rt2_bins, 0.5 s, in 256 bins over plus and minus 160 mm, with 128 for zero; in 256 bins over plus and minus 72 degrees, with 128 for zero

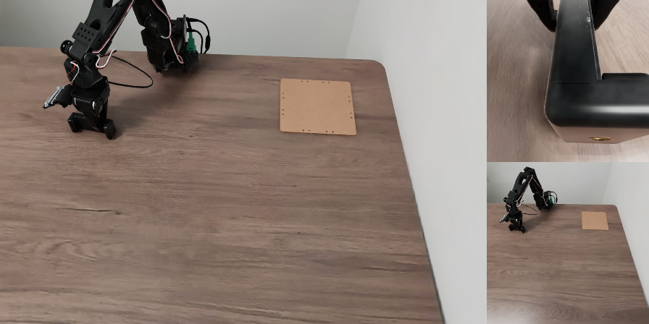R 175 -124 26, 6 -6 -100, 96 -26 7, 15. Camera 694 138 629, -58 1 -81, 1 100 1

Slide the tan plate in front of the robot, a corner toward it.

0 126 136 151 131 132 128 176
